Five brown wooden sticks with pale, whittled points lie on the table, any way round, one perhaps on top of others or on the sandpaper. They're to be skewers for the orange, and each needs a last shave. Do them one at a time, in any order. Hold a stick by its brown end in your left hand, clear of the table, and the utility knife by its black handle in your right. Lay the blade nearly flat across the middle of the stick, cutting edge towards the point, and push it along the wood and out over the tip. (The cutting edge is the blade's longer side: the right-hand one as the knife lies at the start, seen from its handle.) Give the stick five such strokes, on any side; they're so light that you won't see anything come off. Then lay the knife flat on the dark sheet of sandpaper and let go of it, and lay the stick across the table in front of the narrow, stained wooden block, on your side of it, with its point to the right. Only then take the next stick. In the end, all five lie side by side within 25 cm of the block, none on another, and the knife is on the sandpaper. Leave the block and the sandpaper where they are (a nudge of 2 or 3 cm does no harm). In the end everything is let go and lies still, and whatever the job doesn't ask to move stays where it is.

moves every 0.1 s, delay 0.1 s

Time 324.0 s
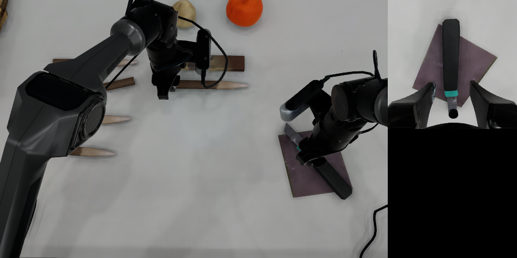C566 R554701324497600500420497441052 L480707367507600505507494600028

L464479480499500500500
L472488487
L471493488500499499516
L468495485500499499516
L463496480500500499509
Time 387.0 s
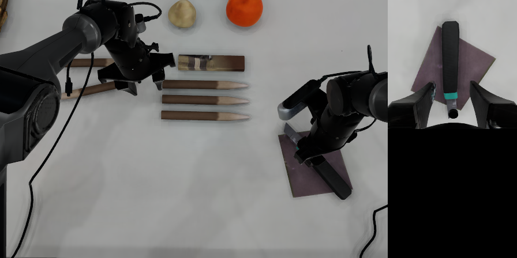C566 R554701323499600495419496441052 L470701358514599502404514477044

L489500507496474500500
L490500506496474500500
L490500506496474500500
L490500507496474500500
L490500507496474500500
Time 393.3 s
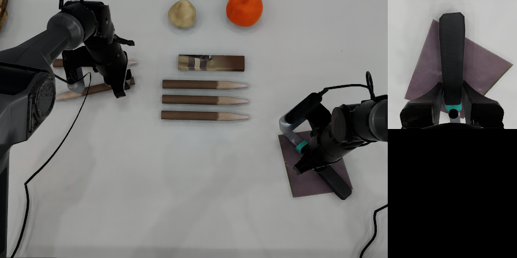C566 R554711324493599509419500441026 L457713369510599500524498403017

R500500500500500500474 L500500500500500500484
R500496500 L500487499
R500492500 L501474498500501499490
R500486500 L506468494500509497490
R500480500 L512466489500516494490
R497475500500499501490 L515472484500522492490
R495472501500497502490 L517477481500524491490
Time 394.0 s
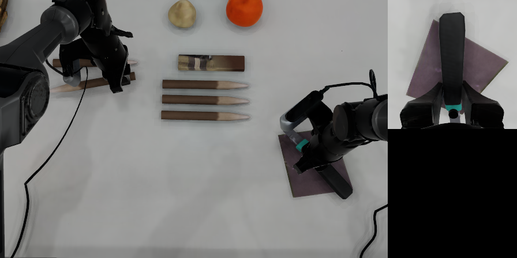C566 R554707323492599509419499441026 L460704367515599499511497401017

R491472503500494503490 L518481481501524491490
R487472504501491505490 L518482481502524490490
R484475504501490506490 L518482482503524490490
R484477504502490506490 L518482482504524490490
R484478504502490506490 L518483482505524490490
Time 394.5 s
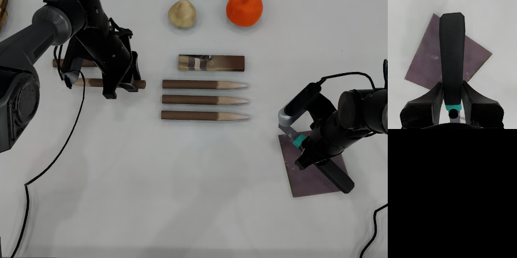C566 R550699323486599507426494433026 L467699359528596494478500402017

R483479504502490507490 L519484482505524489490
R483480503502490507490 L520484482505523489490
R483481503502490507490 L520484482506523489490
R483481503502490507490 L520484481507523488490
R483481504503490507490 L520484481508523488490
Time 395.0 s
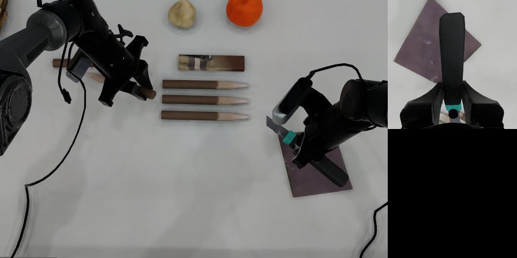C566 R545694323477597505436489424026 L473694352540591490450512414017

R483482504503490507490 L520485481508523488490
R483482503503490507490 L520485482509523488490
R482482503503490507490 L520485482509522487490
R482482503503490507490 L520485481510522487490
R481482503504490508490 L521485481510521487490
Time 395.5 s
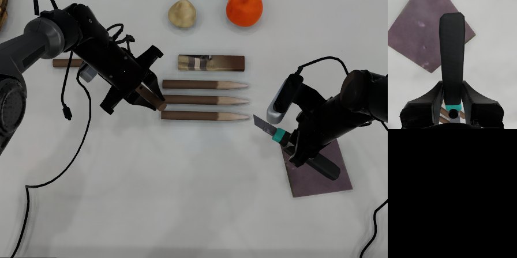C566 R539691324469595504447486416026 L479691344551585486431530434017

R481482502504490508490 L521485481511521487490
R481482502504490508490 L521485481511521486490
R481481502504490508490 L520485481512521486490
R481481502504490508490 L520485481512520485490
R480481502505490508490 L520484481513520485490
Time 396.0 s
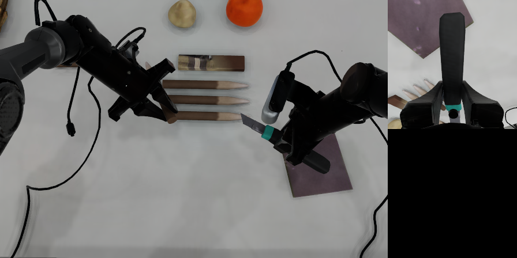C566 R534687324460592503459484410026 L486688337562577482424551460017

R480482501505490508490 L520484481514519485490
R480482501505490508490 L520484481514519485490
R480482501505490508490 L520484481514518485490
R479482501505490508490 L520484480515518485490
R479483501505490508490 L521484480515518484490
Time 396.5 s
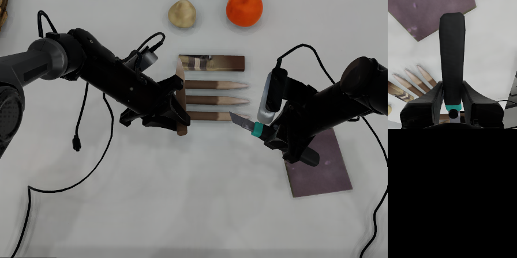C566 R529684325452588503470486406026 L492685330571567479430570488017

R479484500505490508490 L521484480516517484490
R481486500504491507490 L519484481515516484490
R484489499503493506490 L517485483514514486490
R486491499502494504490 L514486487511511488490
R488495500501495503490 L513487489510509490490
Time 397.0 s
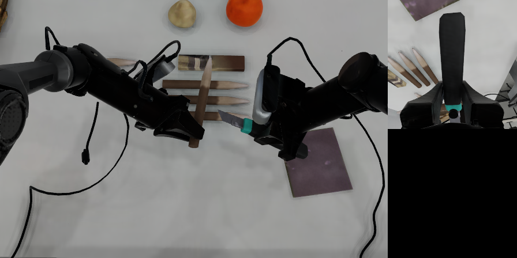C566 R524681326446584503479489403026 L497682324578558476444582514017

R488497500501496503490 L511487490508508491490
R489498500500497503490 L510488490507507492490
R491498502500498502490 L507489492504505494490
R492499505 L505490494502503495490
R492499507 L504491496501502497490
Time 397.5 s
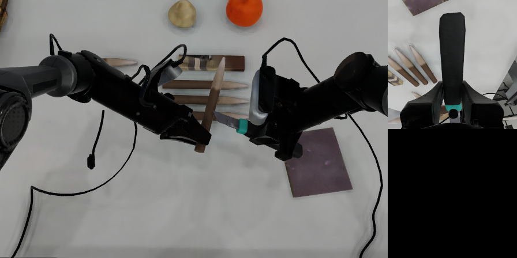C566 R523683327445583501481489402026 L500681322580554476451584524017

R493497506 L503491496501502497490
R494496504 L503491496501502497490
R494495502 L503491496501502497490
R494495501 L503493497
R495495500 L502496498
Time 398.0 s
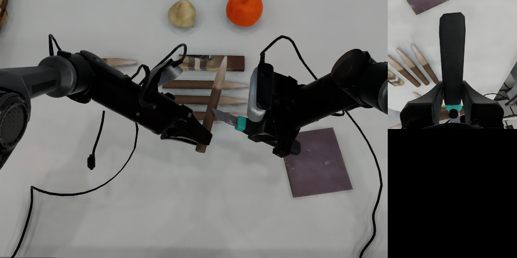C566 R522683328445583501481489402026 L500680321581552475453585525017

R495495500 L501498499
R495495500
R496496499
R497498499
hold
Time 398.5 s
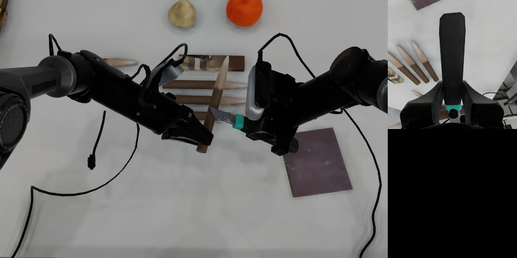C566 R521682328444583501482489402026 L500679321582552475454585525017

hold
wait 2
R497505505500501500490
R494510509499503500490
R499508523
R505504535
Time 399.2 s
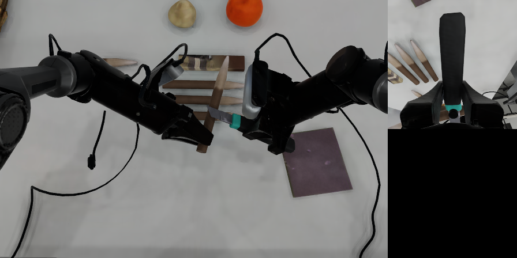C566 R519684330443582500482488402026 L500679321582552475453585525017

R509500542
R515502544
R516504544500502498490
R516504542
R515506543
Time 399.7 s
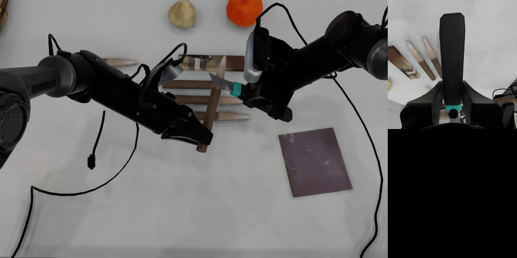C566 R521683348442581502482490402026 L500679321582552475453585525017

R515506543499502498490
R515506543
R515496517498501498490
R516486492498501498490
R510487470
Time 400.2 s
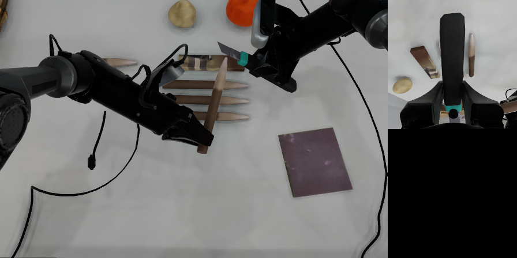C566 R525683360443582501481489402026 L501679320582552474454585526017

R504490461 L499501502
R500495461
R495500462
R491502462
R491504463
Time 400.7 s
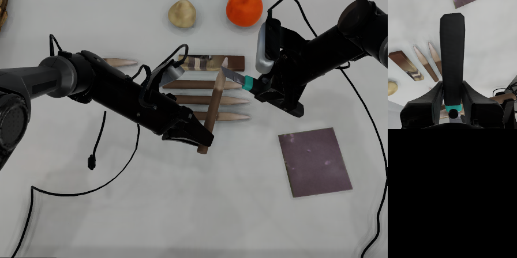C566 R525680343444583500482487403026 L501679320582552474454585526017

R490506463
R489508463
R490508465
R493510485
R496511505
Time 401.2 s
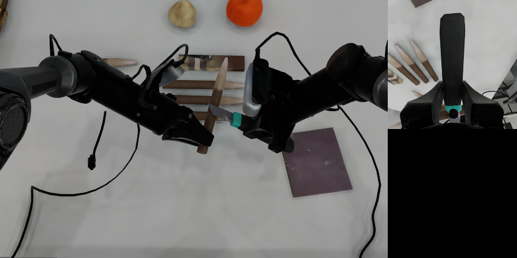C566 R519683328443582499482487402026 L501679320582552474454585525017

R503506526
R508503538
R511501535
R514501535 L501499498
R515502536 L501499498
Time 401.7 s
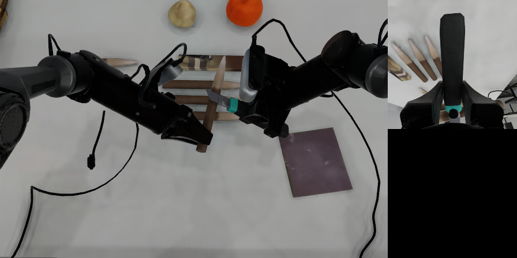C566 R520684340442582502482490402026 L500679321582552475453585525017

R513502532 L501499498
R514504534499502498490 L501499498
R513505537498502498490 L501499498
R512505530 L501499498
R513505531 L501499498
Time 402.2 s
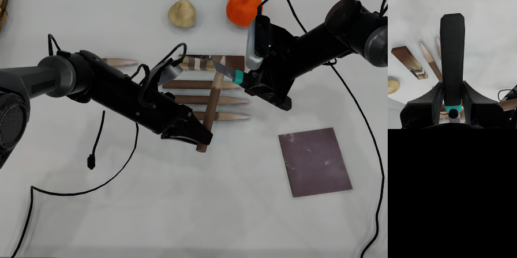C566 R522684354442582502482490402026 L500680321582552475453585525017

R513505534 L501499498
R514494514
R516484491
R511486470
R505489461
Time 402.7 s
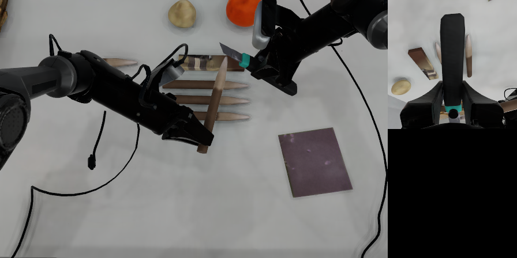C566 R526681357443582500481487403026 L501679320582552474454585526017

R500495462
R495501463
R491503463
R491504463
R490506462
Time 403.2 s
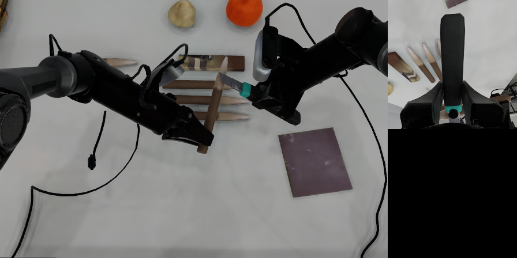C566 R524681339444583499481486403026 L501679320582552474454585526017

R489507463
R489508465
R493510485
R496512505
R503507526
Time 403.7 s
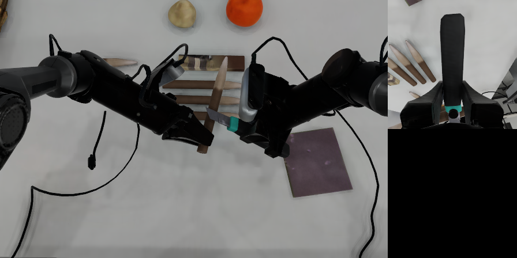C566 R518684328443582500482487402026 L501679320582552474454585526017

R508504538
R511501536
R514502536
R515502537
R513502532
